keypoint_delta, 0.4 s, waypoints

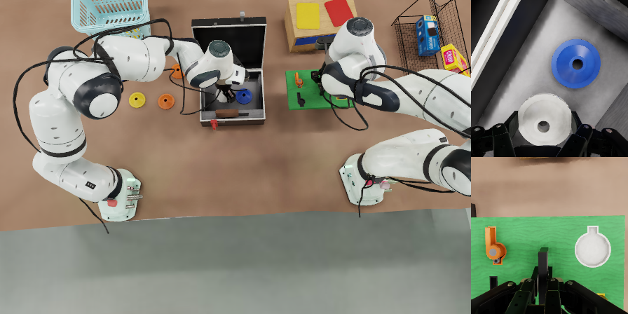R 334 1025 500, 0 100 0, 100 0 4, 13. L -61 1175 525, 0 100 0, 57 0 -82, 76. Camera 1217, -1 98 20, 100 1 0

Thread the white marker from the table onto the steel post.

R500500499513500503487500502 L500519500477500535524499470
